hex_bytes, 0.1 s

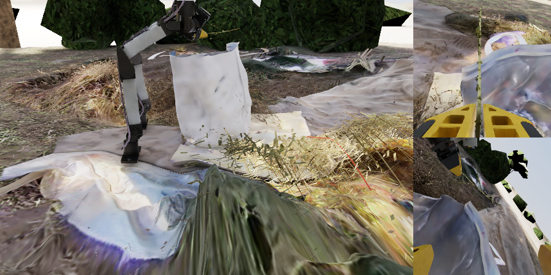R -36 60 1925, 25 0 97, 58 -80 -15, 86. L -6 126 2270, 92 23 -31, -28 -14 -95, 4. Camera 628, 0 29 96, 100 -1 0

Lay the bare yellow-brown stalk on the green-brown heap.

8008008008017FE8F51447E27857DC8468067D2FFF
